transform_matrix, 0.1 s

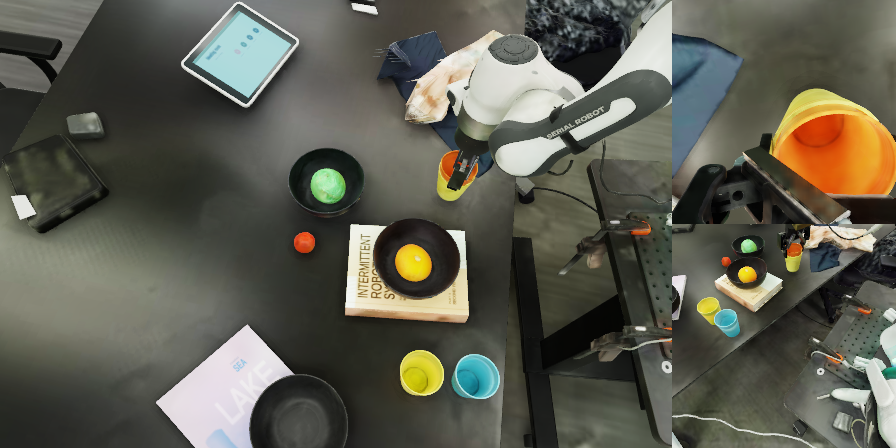R 529 -176 99, 3 0 -100, 33 95 1, 80. Camera 749 396 976, 3 -44 -90, -100 -7 0
matrix: -0.945 0.326 0.030 0.529 0.326 0.945 0.004 -0.176 -0.027 0.014 -1.000 0.099; gripper: 0.080

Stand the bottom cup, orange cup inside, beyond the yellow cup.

matrix: -0.949 0.316 0.000 0.524 0.316 0.949 0.002 -0.175 0.001 0.002 -1.000 0.106; gripper: 0.040
